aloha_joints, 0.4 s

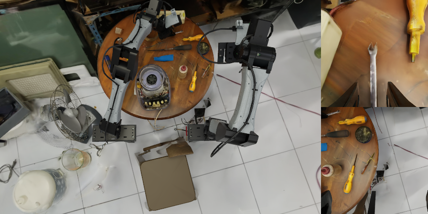R joints -12 77 98 -83 -6 -11, 279 -270 303, 47 2 -88, 2 -100 -1, 98. L joints -20 147 125 -41 33 45, 518 -59 27, 16 -63 -76, -96 -28 3, 30. Camera -89 2 1104, 19 0 -98, -1 -100 0
[-0.358, 2.568, 2.176, -0.723, 0.570, 0.790, 0.31, -0.206, 1.344, 1.706, -1.452, -0.113, -0.197, 1.00]

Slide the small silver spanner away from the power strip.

[-0.360, 2.581, 2.136, -0.659, 0.573, 0.792, 0.30, -0.206, 1.344, 1.706, -1.452, -0.113, -0.197, 1.00]
